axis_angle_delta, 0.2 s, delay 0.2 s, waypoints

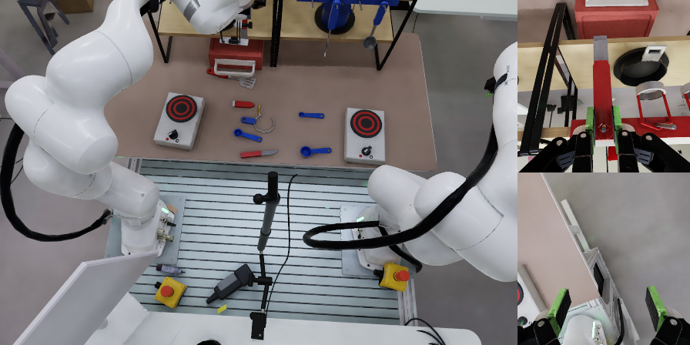R 296 -678 249, 24 -9 -97, -36 -93 0, 87. L 524 82 332, 56 0 -83, 1 100 0, 22. Camera -303 9 1130, 36 1 -93, 4 -100 1

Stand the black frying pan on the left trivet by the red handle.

right position: 0.0 0.1 0.0; rotation: -0.47 -0.85 0.26 0.3
left position: 0.6 0.1 -0.2; rotation: 0.31 -0.95 -0.03 0.9; gripper: 0.0
